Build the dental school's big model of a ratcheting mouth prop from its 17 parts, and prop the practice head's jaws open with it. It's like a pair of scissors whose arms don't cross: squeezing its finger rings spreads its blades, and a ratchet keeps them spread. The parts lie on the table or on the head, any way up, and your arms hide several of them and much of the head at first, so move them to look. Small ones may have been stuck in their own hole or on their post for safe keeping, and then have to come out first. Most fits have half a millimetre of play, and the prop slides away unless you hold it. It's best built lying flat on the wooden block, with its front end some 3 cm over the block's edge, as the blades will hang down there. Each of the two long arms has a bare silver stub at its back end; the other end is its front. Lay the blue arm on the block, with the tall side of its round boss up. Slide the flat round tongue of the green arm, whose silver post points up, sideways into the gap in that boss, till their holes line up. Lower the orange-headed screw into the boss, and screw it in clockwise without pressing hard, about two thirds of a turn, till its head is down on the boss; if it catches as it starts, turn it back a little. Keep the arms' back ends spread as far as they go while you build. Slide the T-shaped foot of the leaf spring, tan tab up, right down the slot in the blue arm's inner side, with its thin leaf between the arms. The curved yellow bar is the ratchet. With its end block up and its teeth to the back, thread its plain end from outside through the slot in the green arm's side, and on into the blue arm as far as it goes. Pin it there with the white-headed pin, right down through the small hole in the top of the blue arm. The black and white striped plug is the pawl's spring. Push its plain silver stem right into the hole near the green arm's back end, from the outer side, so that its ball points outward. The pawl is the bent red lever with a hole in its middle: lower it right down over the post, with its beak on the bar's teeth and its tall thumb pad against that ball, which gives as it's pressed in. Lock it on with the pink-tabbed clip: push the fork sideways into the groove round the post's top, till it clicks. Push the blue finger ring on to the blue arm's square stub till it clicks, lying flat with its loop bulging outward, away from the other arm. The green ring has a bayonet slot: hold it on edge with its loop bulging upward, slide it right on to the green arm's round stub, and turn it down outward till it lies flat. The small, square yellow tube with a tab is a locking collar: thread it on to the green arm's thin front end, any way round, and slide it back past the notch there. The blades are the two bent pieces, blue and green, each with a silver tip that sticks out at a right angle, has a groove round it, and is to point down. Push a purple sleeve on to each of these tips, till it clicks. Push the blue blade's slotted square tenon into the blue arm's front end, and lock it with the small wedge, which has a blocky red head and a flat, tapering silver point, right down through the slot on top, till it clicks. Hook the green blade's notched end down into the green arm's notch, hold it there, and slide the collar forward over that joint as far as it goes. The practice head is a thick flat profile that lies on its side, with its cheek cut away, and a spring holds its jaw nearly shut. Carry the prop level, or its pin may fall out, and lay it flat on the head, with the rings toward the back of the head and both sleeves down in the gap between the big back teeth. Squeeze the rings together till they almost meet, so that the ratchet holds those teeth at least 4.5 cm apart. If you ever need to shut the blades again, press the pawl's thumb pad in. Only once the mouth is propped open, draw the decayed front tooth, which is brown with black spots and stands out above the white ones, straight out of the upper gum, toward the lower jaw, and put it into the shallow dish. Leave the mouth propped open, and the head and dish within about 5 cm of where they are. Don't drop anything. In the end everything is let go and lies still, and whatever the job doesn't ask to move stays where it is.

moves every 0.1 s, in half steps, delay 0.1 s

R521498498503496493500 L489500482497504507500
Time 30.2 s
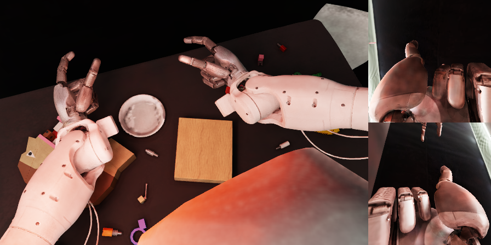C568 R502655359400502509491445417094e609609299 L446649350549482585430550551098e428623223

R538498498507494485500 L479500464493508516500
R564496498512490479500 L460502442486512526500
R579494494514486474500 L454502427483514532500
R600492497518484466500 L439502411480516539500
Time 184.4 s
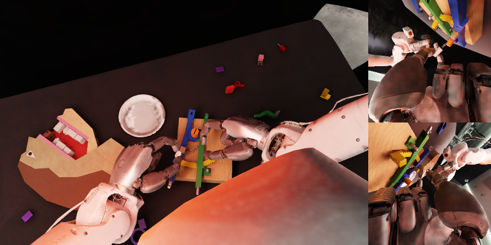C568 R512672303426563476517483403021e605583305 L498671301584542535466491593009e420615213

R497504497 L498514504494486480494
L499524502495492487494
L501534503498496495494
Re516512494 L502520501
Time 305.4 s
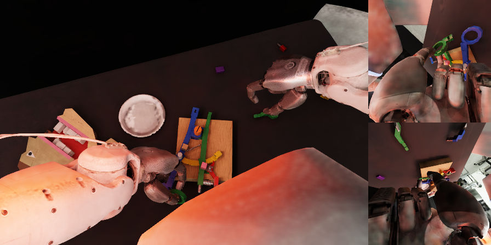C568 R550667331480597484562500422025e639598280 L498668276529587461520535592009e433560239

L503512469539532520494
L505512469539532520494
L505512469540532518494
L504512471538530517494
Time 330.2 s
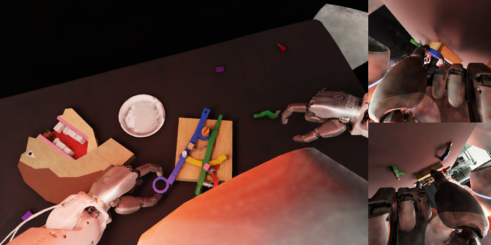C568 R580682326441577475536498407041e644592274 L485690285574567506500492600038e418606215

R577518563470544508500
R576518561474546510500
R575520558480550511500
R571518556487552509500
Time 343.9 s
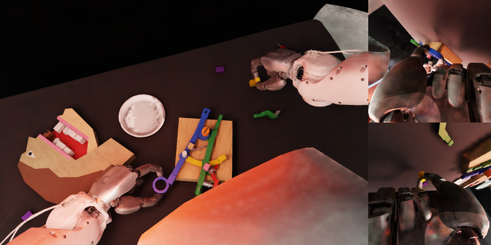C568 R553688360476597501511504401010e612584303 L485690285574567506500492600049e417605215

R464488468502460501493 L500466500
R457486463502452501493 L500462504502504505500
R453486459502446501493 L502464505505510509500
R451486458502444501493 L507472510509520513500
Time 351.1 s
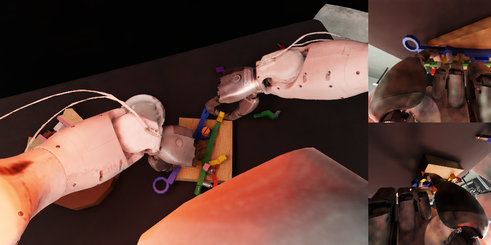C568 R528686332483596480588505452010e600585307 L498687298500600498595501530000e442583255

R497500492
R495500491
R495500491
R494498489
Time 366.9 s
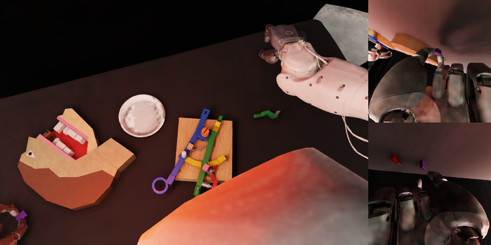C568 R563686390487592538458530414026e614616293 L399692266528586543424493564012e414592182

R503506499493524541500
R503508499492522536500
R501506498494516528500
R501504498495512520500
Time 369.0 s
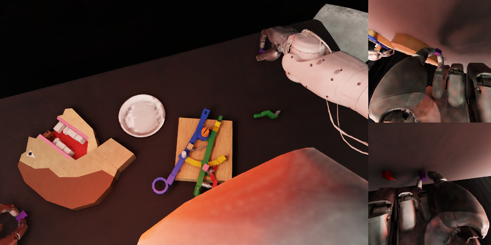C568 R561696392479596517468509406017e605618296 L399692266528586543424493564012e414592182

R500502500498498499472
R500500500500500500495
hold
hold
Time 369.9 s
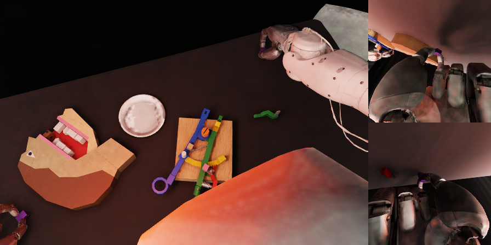C568 R561693392479596516469509405006e607617296 L399692266528586543424493564012e414592182

R500476500
R500470500
R502484501
R502496501
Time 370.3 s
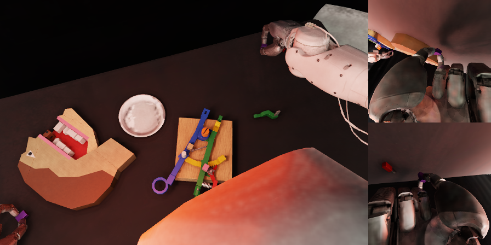C568 R561689392479596516469509405006e610615295 L399692266528586543424493564012e414592182

hold
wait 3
R502496481500494500496
R503492460500488500496
R511490437500482500496
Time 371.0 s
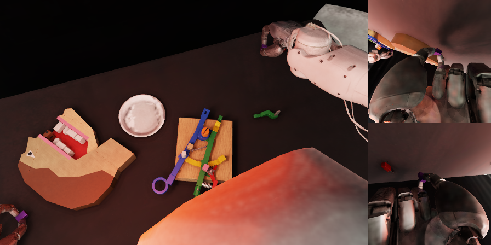C568 R561688387478596515473509404006e615613293 L399692266528586543424493564012e414592182

R514486421500478500496
R518484403501472498496
R518480392501468498496
R518480387500468500496
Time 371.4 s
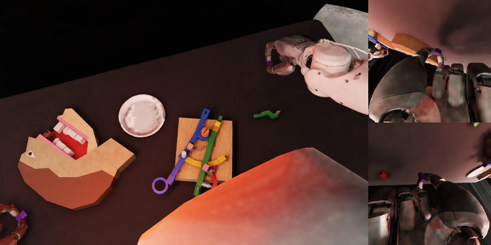C568 R563684367475596510494509401006e630606286 L399692266528586543424493564012e414592182

R519480386500468500496
R518482396500470500496
R515482408500474500496
R510490430500480500496
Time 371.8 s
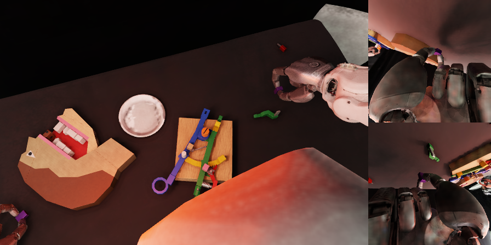C568 R567680343473596504518509402006e642596277 L399692266528586543424493564012e414592182

R509496447500484500496
R505514469500492500496
R503530488
R500520496
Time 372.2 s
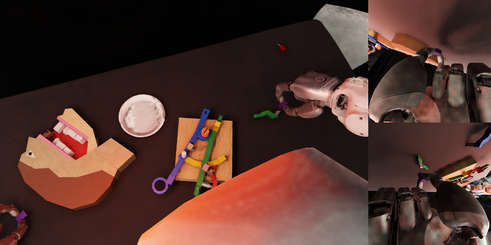C568 R568682337473596502523509403006e644594274 L399692266528586543424493564012e414592182

R498506499
hold
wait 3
R500502500497500497496
R500506500494504493496
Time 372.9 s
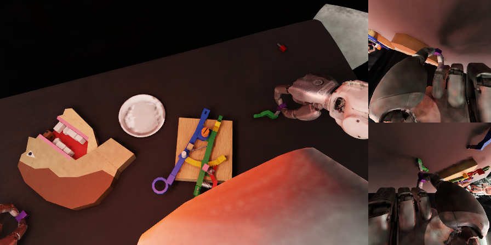C568 R568684337474597501522507403006e643595275 L399692266528586543424493564012e414592182

R498504499494504495496
R497504497492504494496
R498506499493504492496
R498504499494504495496
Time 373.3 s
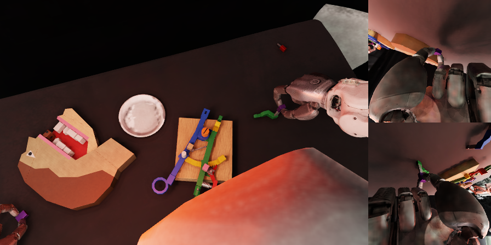C568 R568685337478598498520502402006e643595275 L399692266528586543424493564012e414592182

hold
hold
hold
hold
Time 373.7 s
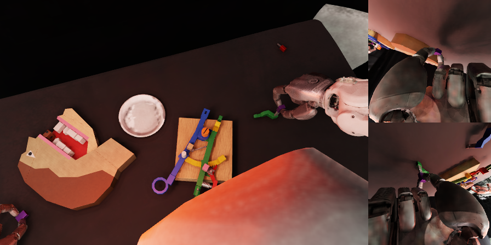C568 R568685337479598497519501402006e642596276 L399692266528586543424493564012e414592182

R498500499500506500496
R498500499502512501496
R500502500502512501496
R500504500502512501496
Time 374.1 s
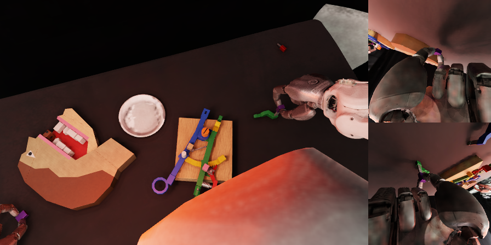C568 R567685337478598499512502401006e642596276 L399692266528586543424493564012e414592182

R500506500500508500496
R501508498
R501506498
R501506498
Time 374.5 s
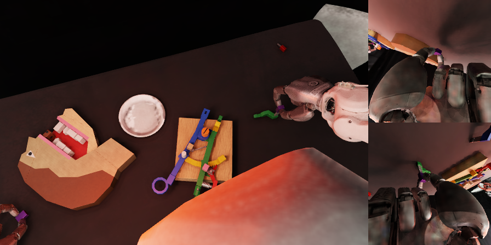C568 R567686337478598500509502400006e642597276 L399692266528586543424493564012e414592182

R500508500
R500508500
R500504500
hold
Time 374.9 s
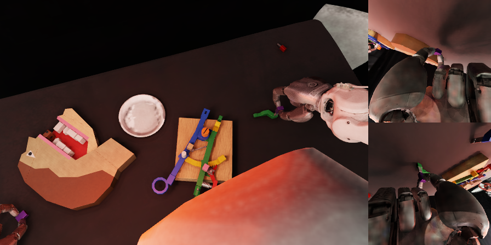C568 R567687337478598500508502400006e642597276 L399692266528586543424493564012e414592182

hold
hold
R501504498
R501506498
R500508500
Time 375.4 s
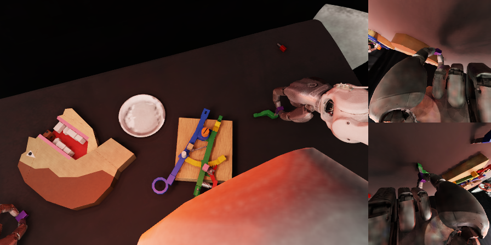C568 R567688337478598500509502400006e642597276 L399692266528586543424493564012e414592182

R500506500
R500506500
R500508500
R500508500
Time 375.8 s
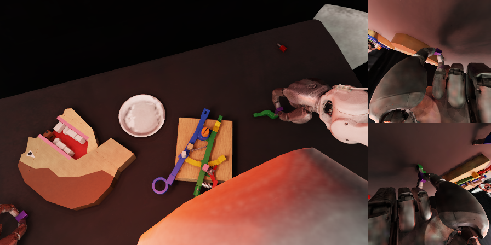C568 R567689337478598500509502400006e641598276 L399692266528586543424493564012e414592182

R500506500
R500506500
R500508500
R500508500
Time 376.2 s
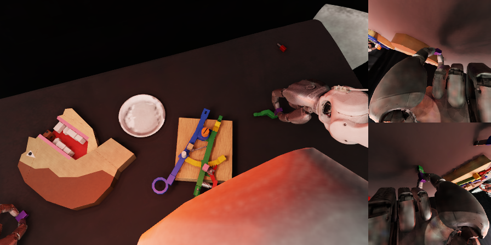C568 R567690337478598500509502400006e641599277 L399692266528586543424493564012e414592182

R501506498
hold
hold
hold
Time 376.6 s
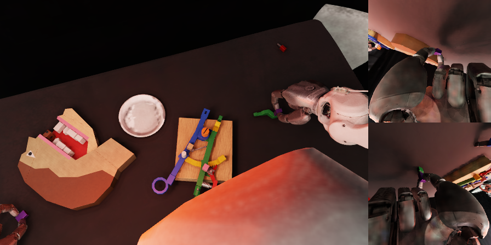C568 R567691337478598500509502400006e641599277 L399692266528586543424493564012e414592182

hold
R500502500
R500504500
R500504500
hold
R501504498
R501504498
R501504498
R502504496
R502504496
R502502496
R502502496
R501504498
R501504498
R501502498
R502502496
R502494496
R501486498
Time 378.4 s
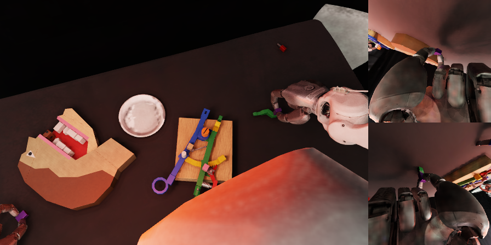C568 R567691336478598500509502400006e641599277 L399692266528586543424493564012e414592182

R501478503
R501470503
R501476503
R500478504
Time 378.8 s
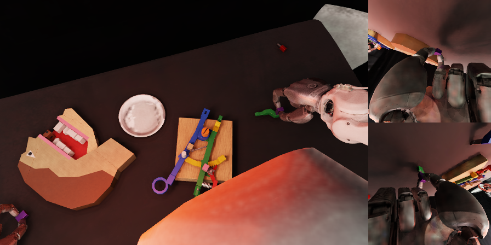C568 R567687336479598499509501400006e642597276 L399692266528586543424493564012e414592182

R499472502
R499480502
R500492504
R499496502
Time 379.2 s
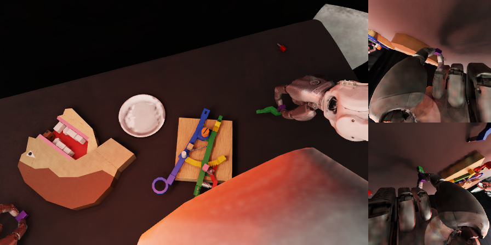C568 R567683336479598499509501400006e643595275 L399692266528586543424493564012e414592182

R499496502
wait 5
R483492494499494502496
R464484488499490502496
R439472479502482501496
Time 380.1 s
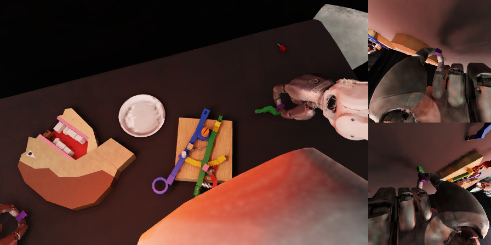C568 R564681335478597498512501401006e642595276 L399692266528586543424493564012e414592182

R426464475502478501496
R408454469500474500496
R398450464500472500496
R394448463499470502496
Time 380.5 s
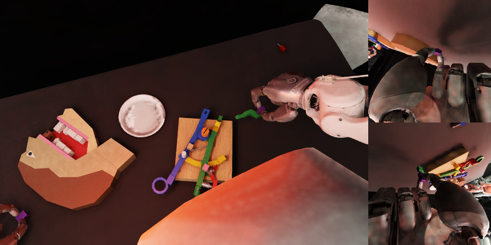C568 R545672329478597494531501405006e638598280 L399692266528586543424493564012e414592182

R392450462499470502496
R388464462499468502496
R388478462499468502496
R387496460499468502496
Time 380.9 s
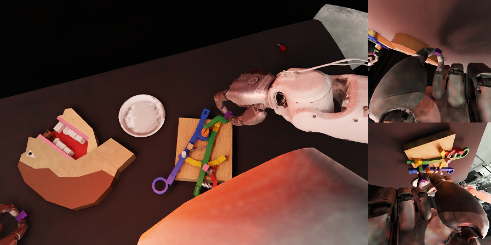C568 R519665320480597488554501416006e625606290 L399692266528586543424493564012e414592182

R387512460499468502496
R389532459499468502496e407554530
R389544459500468500496e402554523
R396558457500470500496
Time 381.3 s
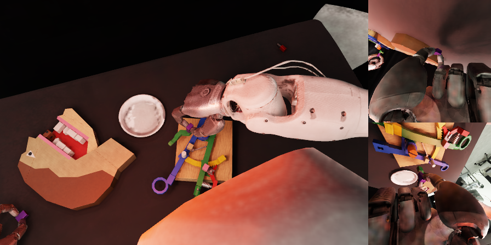C568 R496673312483597484572501430006e606614296 L399692266528586543424493564012e414592182

R403564462499472502496
R418558467499476502496
R429548472499480502496
R455544482500488500496
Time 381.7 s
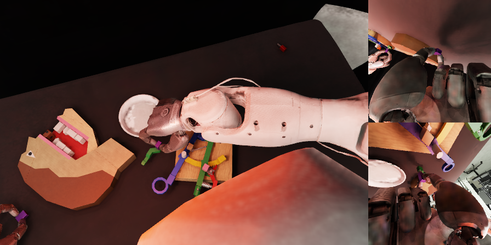C568 R482683307485597481581501442006e591620298 L399692266528586543424493564012e414592182

R476540489500494500496
R494524495
R498506495
hold
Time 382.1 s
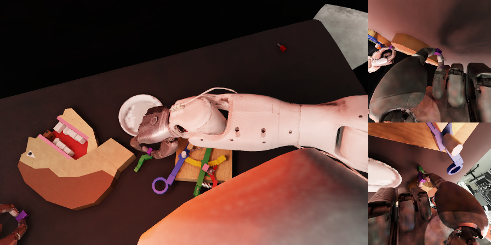C568 R479688306485597480583501444006e585622297 L399692266528586543424493564012e414592182

hold
R500506500
R500514500
R500512500
R501508498
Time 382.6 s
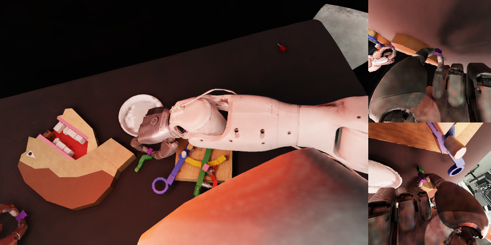C568 R479690306485597481583501444006e585623297 L399692266528586543424493564012e414592182

R501504498499500502521
R501502498499500502521
R500502500500500500514
hold
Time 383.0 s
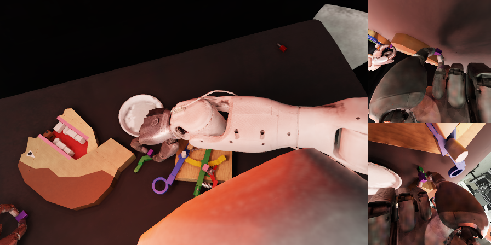C568 R479691306484597480583502444022e585623297 L399692266528586543424493564012e414592182

hold
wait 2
R502484501
R503466503
R514456504502498501505
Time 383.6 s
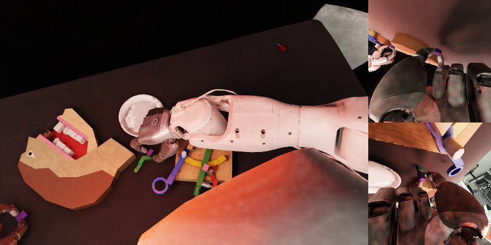C568 R479687306485597480583502444022e588621297 L399692266528586543424493564012e414592182

R523454502501496503505
R547454497503494503500
R566452490504490506500
R577464491506488507500
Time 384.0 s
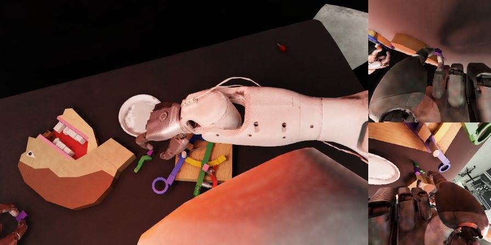C568 R489677304483597481586505449026e598617298 L399692266528586543424493564012e414592182

R580472493506486507500
R594488488506484507500
R605500486507484508500
R614506481507482510500
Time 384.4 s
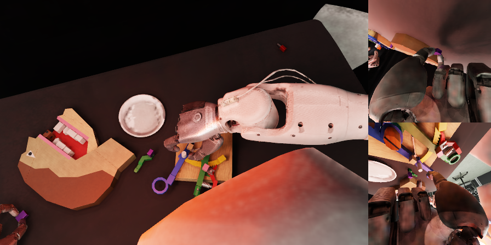C568 R508674301479596484591513460026e616610294 L399692266528586543424493564012e414592182

R618506481507480510500
R618516481507482510500
R616526482507482510500
R614532481506480507500
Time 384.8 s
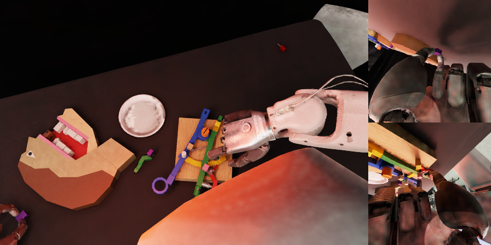C568 R533677297473595485594522475026e632602285 L399692266528586543424493564012e414592182

R614532481507482508500
R600530484505484509500
R587526487504486506500
R564520490505490504500
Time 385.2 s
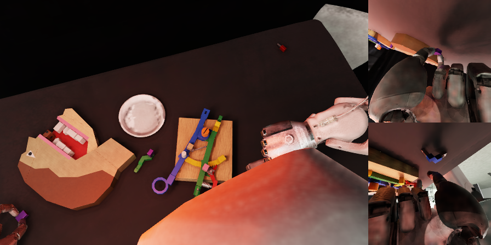C568 R554683294470594485595529489026e640597278 L399692266528586543424493564012e414592182

R548518491503492503500
R524510496
R507502499
hold
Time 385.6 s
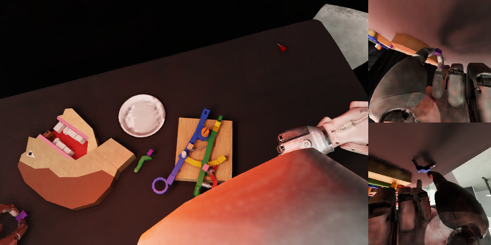C568 R560686293469594485595530493026e642596276 L399692266528586543424493564012e414592182

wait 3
R496512498500498500500
R495524498500496500500
R495526496499494502500
R495520498
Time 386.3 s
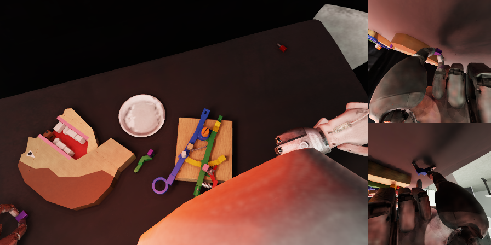C568 R560689293469594484595531495026e640598278 L399692266528586543424493564012e414592182

R495518498
R496520498e485502518
R496518498e485500519
R495514502
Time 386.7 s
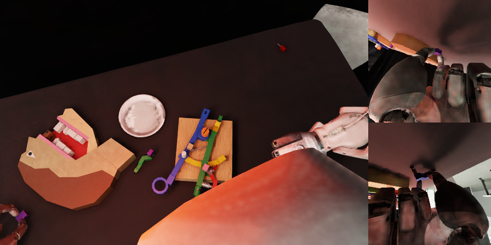C568 R559693292469594484595531496026e638599280 L399692266528586543424493564012e414592182

R498508499500498500473
R500502500500498500473
R499500502500500500495
hold
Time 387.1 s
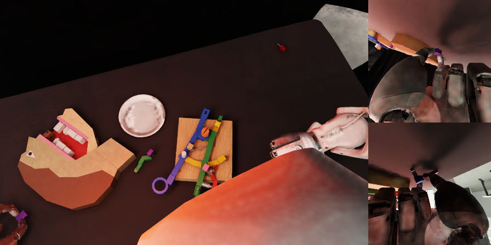C568 R559694292469594484595531496007e638600281 L399692266528586543424493564012e414592182

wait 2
R500488500
R500476500
R502484501
R502484501
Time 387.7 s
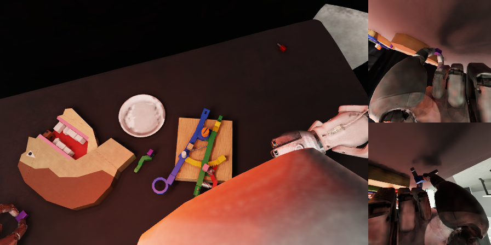C568 R559691292469594484595531496007e638598280 L399692266528586543424493564012e414592182

R500476500e504476502
R500472500e504474502
R499482502
R501496503
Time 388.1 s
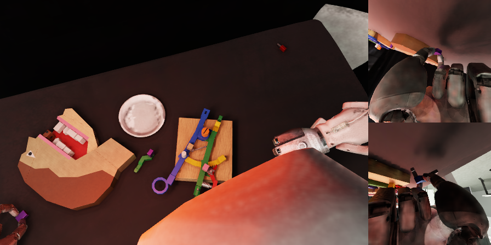C568 R558687292469594484595531496007e639595280 L399692266528586543424493564012e414592182

hold
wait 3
R486490502493504501496 L515488507502502496491
R471482506488510503496 L531476514504504491491
R453470512480514504496 L547462521507506484491
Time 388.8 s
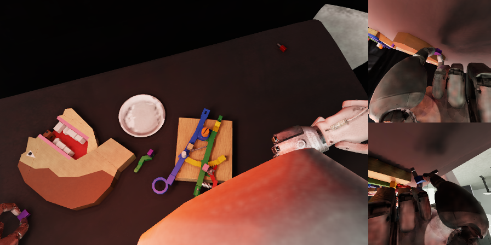C568 R556685293467592480594532491007e638595281 L403690267531585543424495565012e414592180

R441462513474518504496 L563454526507508479491
R426452517469522506496 L579460534510510474491
R417444519464524508496 L589468541511512470491
R409446520463526509496 L601480544512514468491
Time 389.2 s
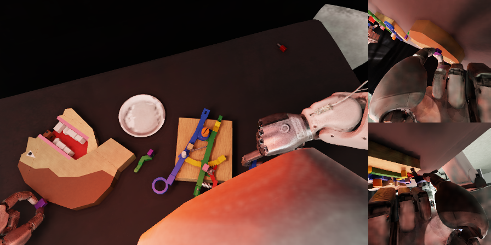C568 R540674296459584465590531468007e634597286 L419681274550573546429504571012e414592181

R408452520461528509496e464510532 L608486547513514466491
R408462520459528508496e459516532 L613488547511516466491
R407468521462528507496 L613488547511516466491
R408472520461528509496 L613488547512516464491
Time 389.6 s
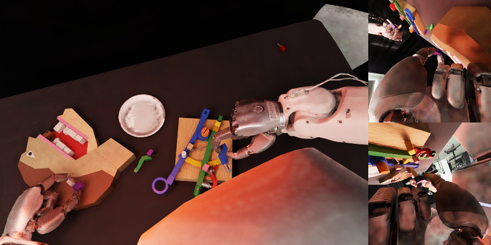C568 R520665301445569453578522441007e626601292 L443678285572553546440514578012e413594195

R408472520459528508496 L614490545514516465491e507550556
R416474517464524506496 L614492545514516465491e514562550
R425476514469522506496 L612494544510514463491
R444482512475518506496 L612500544511514466491
